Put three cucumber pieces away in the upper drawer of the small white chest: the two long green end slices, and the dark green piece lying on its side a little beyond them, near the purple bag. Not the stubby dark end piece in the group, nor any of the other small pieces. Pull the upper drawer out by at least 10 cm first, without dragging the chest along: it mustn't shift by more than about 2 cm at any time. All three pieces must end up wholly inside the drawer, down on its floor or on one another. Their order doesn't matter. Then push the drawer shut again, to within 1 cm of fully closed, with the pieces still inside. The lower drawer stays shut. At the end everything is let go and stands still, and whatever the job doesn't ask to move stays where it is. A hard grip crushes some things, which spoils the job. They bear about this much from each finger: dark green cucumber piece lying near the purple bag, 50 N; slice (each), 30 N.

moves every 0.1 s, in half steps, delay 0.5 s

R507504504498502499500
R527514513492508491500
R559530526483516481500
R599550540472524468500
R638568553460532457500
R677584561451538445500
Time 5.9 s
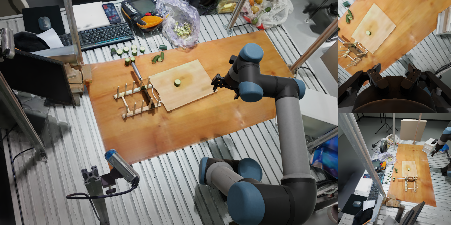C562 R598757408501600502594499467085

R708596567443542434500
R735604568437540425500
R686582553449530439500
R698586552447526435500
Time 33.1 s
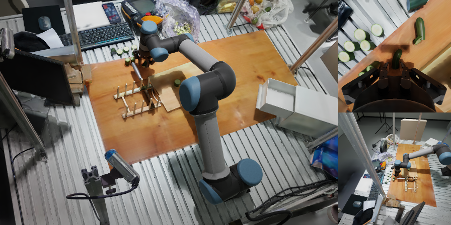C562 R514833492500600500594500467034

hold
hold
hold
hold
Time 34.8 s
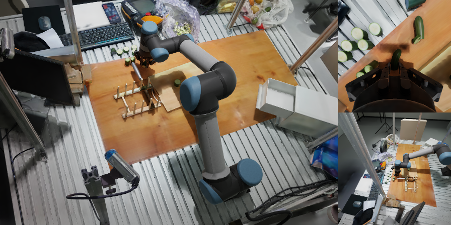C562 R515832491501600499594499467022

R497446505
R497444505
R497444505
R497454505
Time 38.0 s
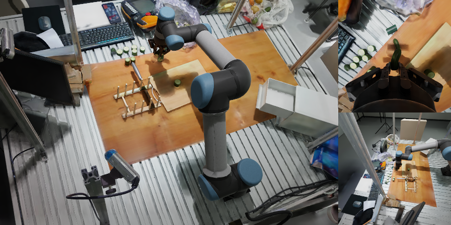C562 R540812500498600501587502452022

R732448489506546506500
R800436461508562507500
R732450464507548504500
R795442430510564506500
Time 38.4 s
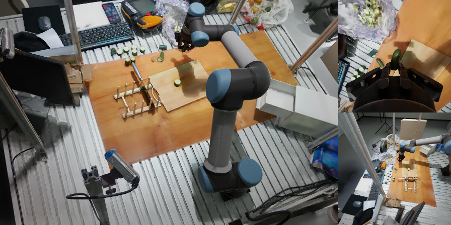C562 R571805505496600504575506435022

R725454439509550505500
R777448400510564506500
R710460417509550505500
R752456376510562503500
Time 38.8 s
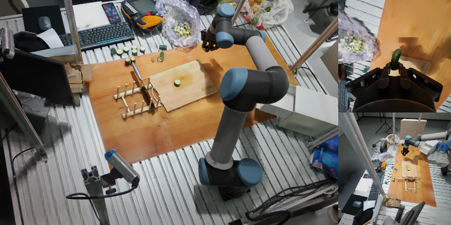C562 R603799503495600508559509420022

R688468399508548502500
R719464360511560501500
R730466329512568502500
R685472356511556501500
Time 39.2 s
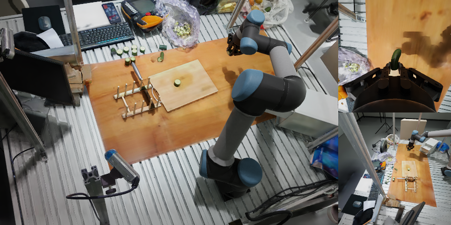C562 R634793495496599513538513409022

R683476335511560501500
R665480329511560501500
R653484327511560501500
R628488343509554500500
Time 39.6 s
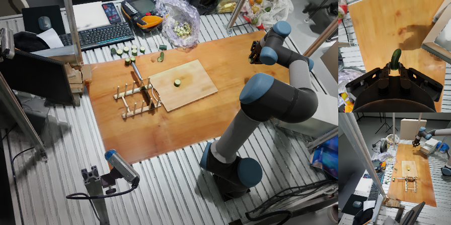C562 R660789480498599517516517403022

R593492376507542499500
R558494418504528500500
R532496451503516499500
R515498474503508499500
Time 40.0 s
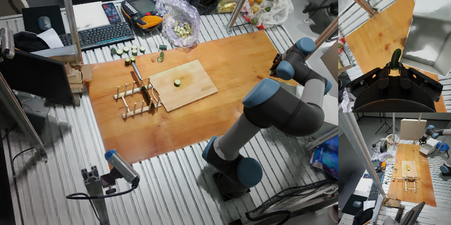C562 R683786460502598521491521403022

R507498488
R503498495
hold
hold
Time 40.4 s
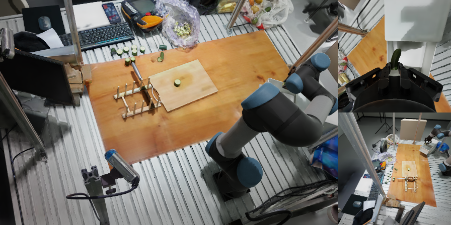C562 R694786446506597523476524406022

hold
hold
hold
hold
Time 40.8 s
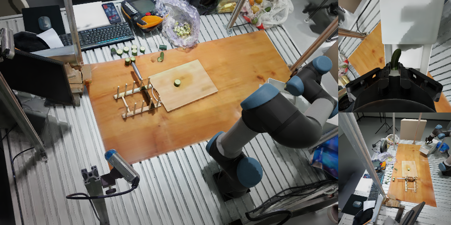C562 R695785445507597524474525407022

R500512500
R500524500
R500536500
R498546499
R498550499
R498544499
R500546500
R500546500
R499550502
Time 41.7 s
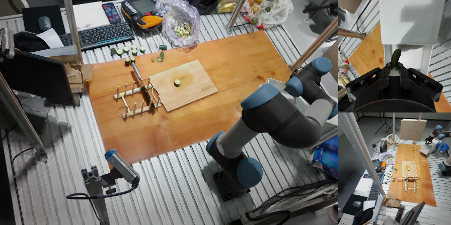C562 R695788445507597524474525407022

R500552500
R500554500
R500554500
R498554499
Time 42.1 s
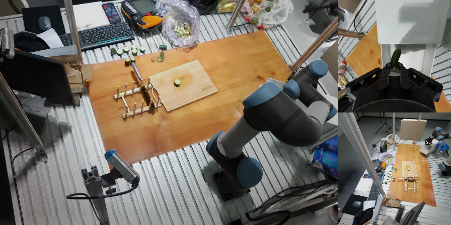C562 R695793445507597524474525407022

R498546499
R498548499
R500548500
R500550500
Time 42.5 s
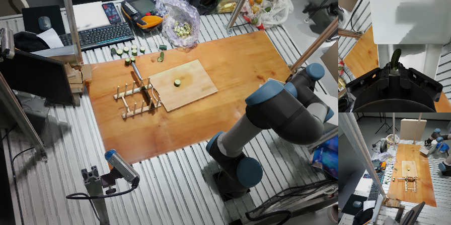C562 R695798445507597524474525407022

R499552502
R500542500
R498532499
R498520499499500502512
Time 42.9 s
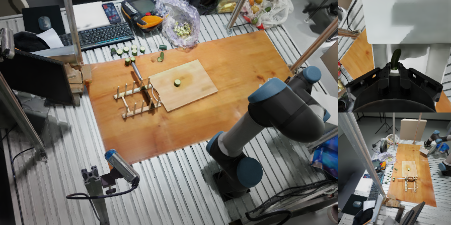C562 R695804445507597524474525407022

R498514499499500502512
R498508499499500502512
R500506500499500502512
R500506500
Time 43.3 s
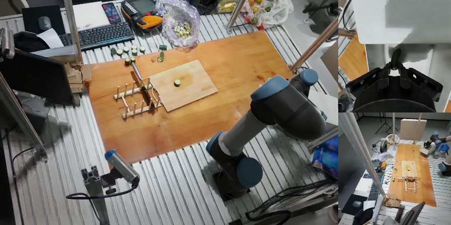C562 R695809445507597524474525407022

hold
hold
hold
hold
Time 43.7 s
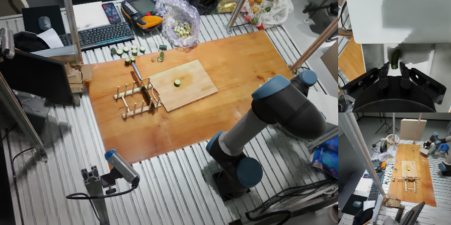C562 R695810445507597524474525407034

hold
hold
hold
R502484501
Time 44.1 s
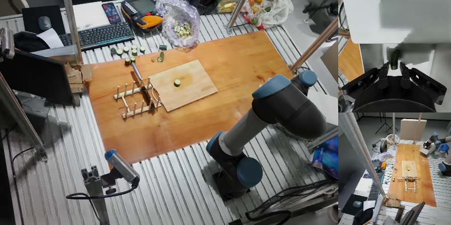C562 R694811445506597524474524407034

R502472501
R502462501
R500454500
R500450500
R500460500
R500458500
R500456500
R501452503
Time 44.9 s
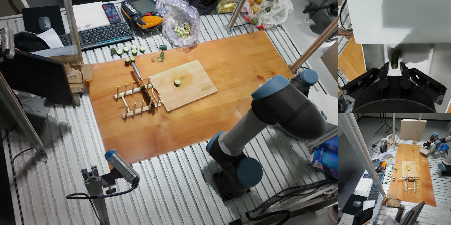C562 R694808445506597524474524407034

R501450503
R502448501
R500446500
R500446500
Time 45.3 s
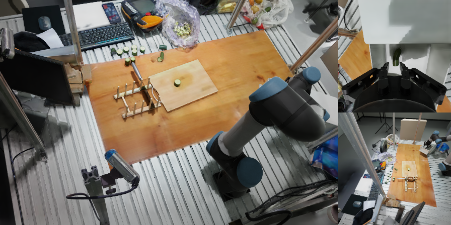C562 R694803445506597524474524407034

R500456500
R500456500
R500456500
R500454500
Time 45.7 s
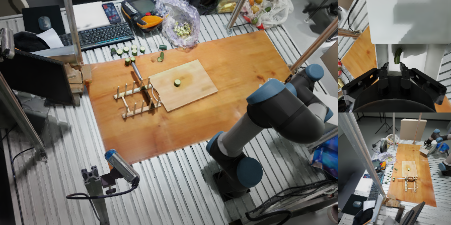C562 R695798445506597524474524407034

R500454500
R500464500
R500474500
R500482500
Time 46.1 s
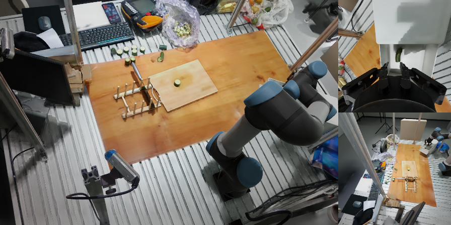C562 R695793445506597524474524407034

R500488500
R500494500
R500498500
R500500500
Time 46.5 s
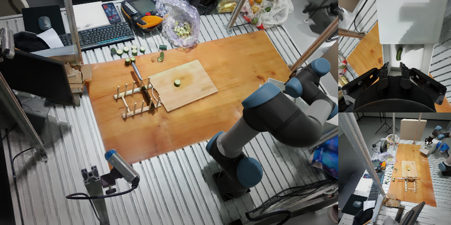C562 R694788445506597524474524407034

hold
hold
hold
R497502510498496499500
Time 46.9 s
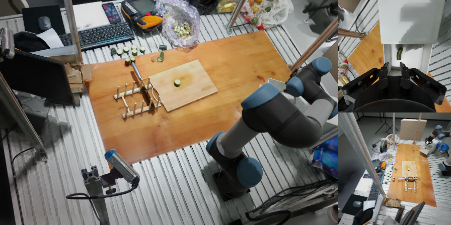C562 R694787445506597524474525407034

R482502536498486499500
R459504576495470497500
R427506624492452498500
R388510673489432496500
R339520715487414495500
R361518676489428496500
R317528698487416495500
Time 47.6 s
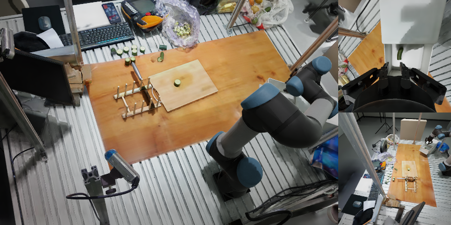C562 R694786447506597524477525406034

R356524644490438497500
R301538670487422495500
R340532628490440497500
R272548651488422493500
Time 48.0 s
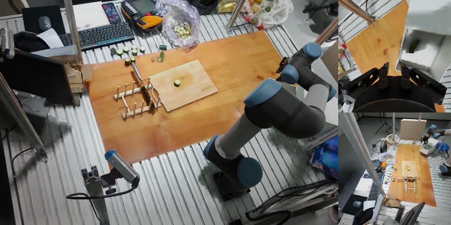C562 R681787468502598521505521402034

R316540614491440495500
R244558631490422494500
R296548596491440495500
R224566606490422494500
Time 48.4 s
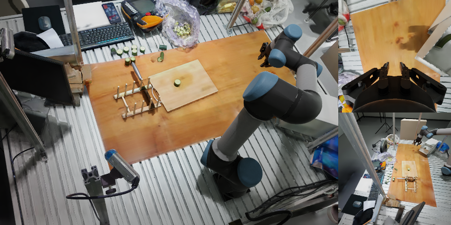C562 R661790487498599516533516407034

R283554575491440495500
R214572575491424492500
R278558551492442493500
R216574544491428492500
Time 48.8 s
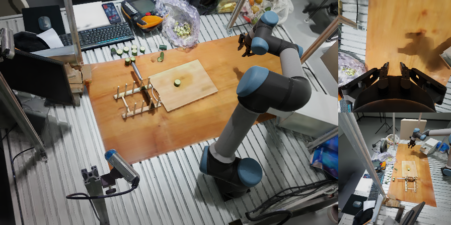C562 R636795503496599512559512420034

R280560527492444493500
R232574514492434493500
R296558504494450494500
R261570491492442493500
